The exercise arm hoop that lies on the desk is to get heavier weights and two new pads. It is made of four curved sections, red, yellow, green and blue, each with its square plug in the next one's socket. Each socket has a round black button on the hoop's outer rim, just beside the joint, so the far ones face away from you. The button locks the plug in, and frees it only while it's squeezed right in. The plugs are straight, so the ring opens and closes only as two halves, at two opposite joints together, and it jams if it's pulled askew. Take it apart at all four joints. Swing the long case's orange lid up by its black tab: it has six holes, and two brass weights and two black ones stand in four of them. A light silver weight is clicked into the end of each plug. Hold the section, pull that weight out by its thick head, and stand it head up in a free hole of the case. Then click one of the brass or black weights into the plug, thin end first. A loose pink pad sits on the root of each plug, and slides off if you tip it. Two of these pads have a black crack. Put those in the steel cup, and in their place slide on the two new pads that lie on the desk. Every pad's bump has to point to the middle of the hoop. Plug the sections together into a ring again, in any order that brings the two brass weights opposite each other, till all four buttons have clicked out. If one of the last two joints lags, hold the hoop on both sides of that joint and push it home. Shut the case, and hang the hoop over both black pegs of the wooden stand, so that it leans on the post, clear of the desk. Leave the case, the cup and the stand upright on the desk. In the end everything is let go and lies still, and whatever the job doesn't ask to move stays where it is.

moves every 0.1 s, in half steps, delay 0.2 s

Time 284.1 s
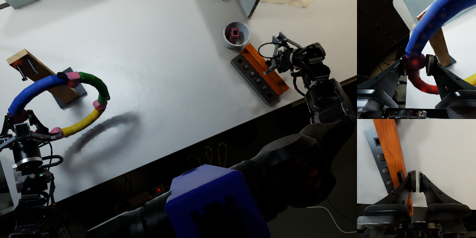C580 R590713336486594532585495552006e597643271 L397661278456524586581552527041e428630185

R469486466 L495466510511500504490
R466492466 L495466510511500504490
R463506463 L496470508508500504490
R461516463 L495480507505500503490
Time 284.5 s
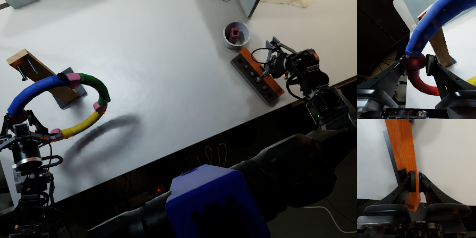C580 R583709330486594532585495552006e600642265 L397661278456523587581552527041e428630185

R463528466 L497488505
R469532469 L498494501
R478530477
R486526483
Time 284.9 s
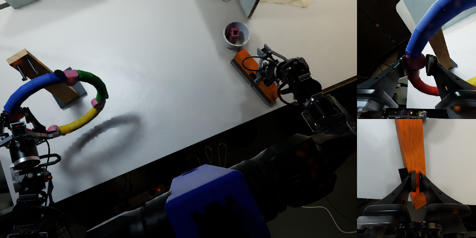C580 R577712325486594532585495552006e600644261 L396658279456520588580552529041e428630185

R494514492
R495510494
R496510493
R496510493
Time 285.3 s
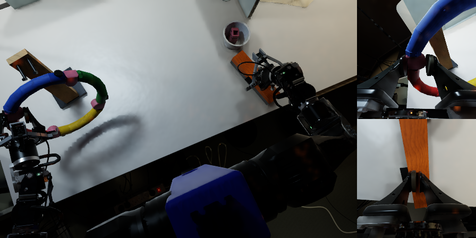C580 R574714323486593532585495553006e599646260 L396657279456519587580552529041e428630185

R496510493
R496510493
R496510493
R496510493
R496510493
R496510493
R496510493
R496510493
R496510493
R496488493 L489498517509498498490
R496468493 L476498533516494497490
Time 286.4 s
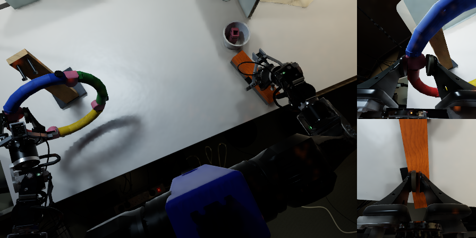C580 R574714323486593533585495553006e599646260 L396657279456519587580552529041e428631185

R499444496 L466498547512494495490
R507430505 L470500554505500496490
R505444503 L470496557
R504462502 L465494558
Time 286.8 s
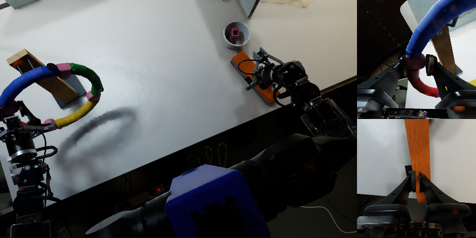C580 R573707322485594531585497552006e601644259 L391658285454515587580550533041e428635190

R504482499 L470492551
R504492502 L476492546
R504500499 L490494529
R503500500 L499496517
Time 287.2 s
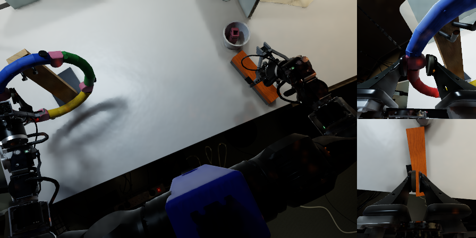C580 R573701322485594532585496553006e604640259 L385658293454515587579551533041e428639199

L505500509
L504500507
L504500507
L505500506
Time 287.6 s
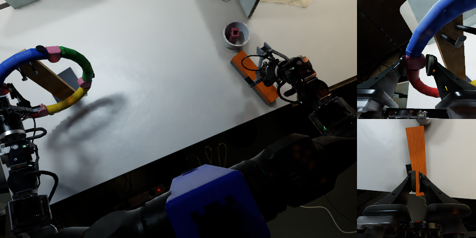C580 R574701322485594531585496553006e604640259 L384657295454515587580550534041e427640202

L503500503
hold
hold
hold
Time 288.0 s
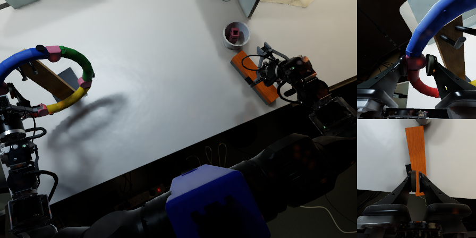C580 R574701322486594532585495552006e604640259 L384657296454515588580550534041e427640203

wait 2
L503518500503496500490
L503536500503494500490
L504544499
L505546496497496500490
L503526497
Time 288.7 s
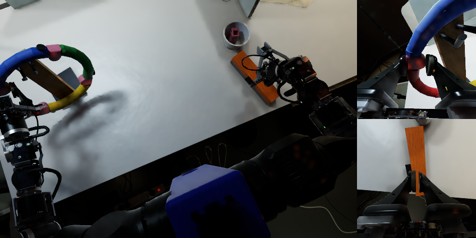C580 R574701322486594532585495552006e604640259 L384660296452513587579549536041e429642204

L503510497
L502508496
L502508496
L502508496
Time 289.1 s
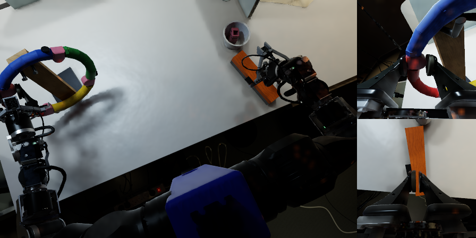C580 R574701322486594532585495552006e604640259 L385664297451513586579549538041e430643205

L502508496
L502508496
L503508497
L502508499
L502508499
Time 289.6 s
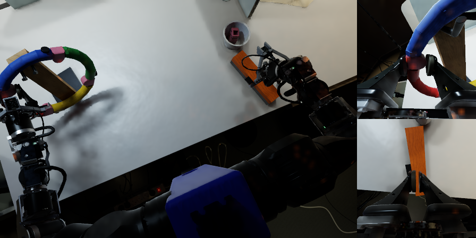C580 R574701322486594532585495552006e604640259 L385664296451512586578549538041e430644205

L502506499
L500506497
L502506499
L500504500
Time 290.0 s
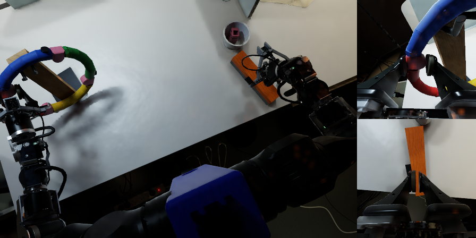C580 R574701322486594532585495552006e604640259 L385664296451512586578549538041e430644205

L500504500
L499504498
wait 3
R500500500500498500540 L500502500499500498521
R500500500500498500540 L500502500499500498521
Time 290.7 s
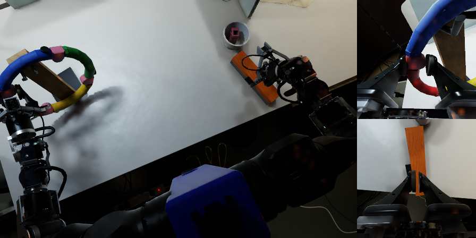C580 R574701322486594532585495552006e604640259 L385664296451512586578549538041e430644205

R500500500500500500540 L500502500500500500518
R500500500500500500522
R499500498500500500510
hold
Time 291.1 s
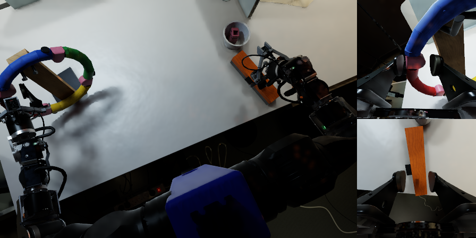C580 R574701322486594532585495552056e604640260 L385664296451513586579549537060e430644205

hold
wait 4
L513498478
L525494455
L535496439
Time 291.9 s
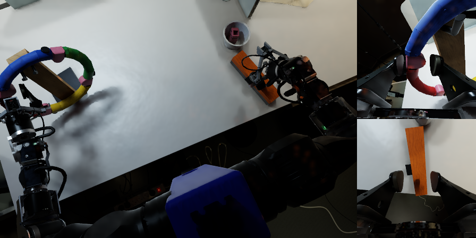C580 R574701322486594532585495553061e604640259 L385664296451512586579549538060e430643203

L536500431
L531502440
L527504451
L515504471
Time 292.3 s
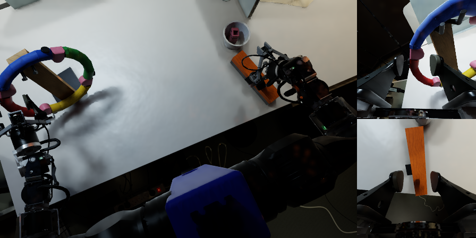C580 R574701322486594532585495553061e604640259 L391661286451511586578549539060e430640194

L508504488
L502502496
hold
hold
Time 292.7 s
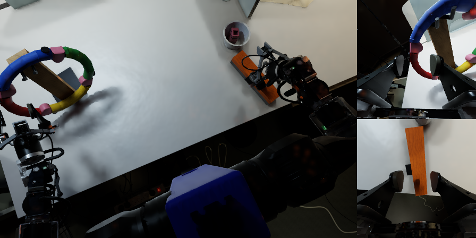C580 R574701322486594532585495553061e604640259 L393662282451513586579549538060e431638188

hold
hold
hold
hold
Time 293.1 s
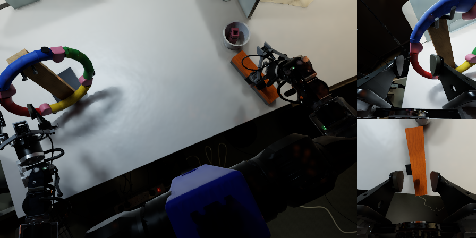C580 R574701322486594532585495552061e604640259 L393662281451512586579549538060e431638188

hold
hold
hold
hold
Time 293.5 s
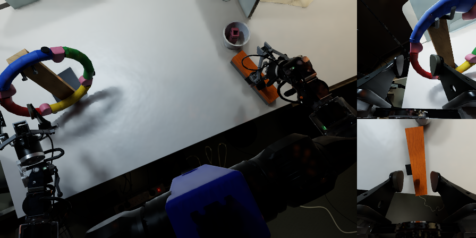C580 R574701322486594532585495552061e604640259 L393662281451512586579549538060e431638188

hold
hold
hold
hold
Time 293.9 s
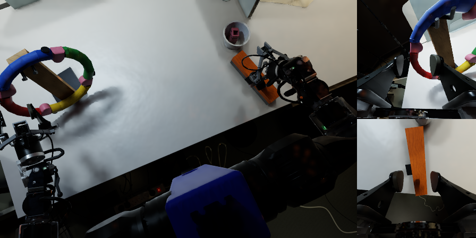C580 R574701322486594532585495552061e604640259 L393662281451512586579549538060e431638188

done
